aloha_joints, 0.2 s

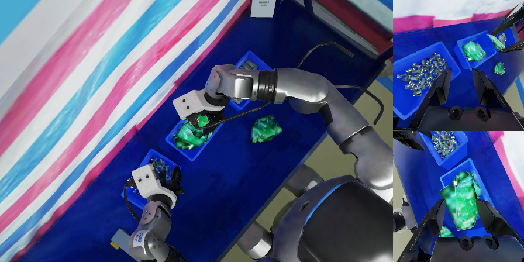R joints -88 -29 65 37 47 53 56, 321 -8 103, -10 51 -85, 90 -33 -30, 54. L joints -40 52 0 -2 -91 85 16, 292 131 106, 37 -56 -75, -38 -82 43, 37. Camera 236 95 890, 10 -10 -99, -72 -70 0
[-0.691, 0.915, 0.008, -0.038, -1.593, 1.491, 0.275, 0.45, -1.533, -0.509, 1.142, 0.640, 0.818, 0.923, 0.982, 0.65]

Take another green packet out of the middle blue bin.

[-0.691, 0.915, 0.008, -0.038, -1.593, 1.491, 0.275, 0.44, -1.385, -0.664, 0.963, 0.204, 0.997, 1.146, 0.610, 0.17]
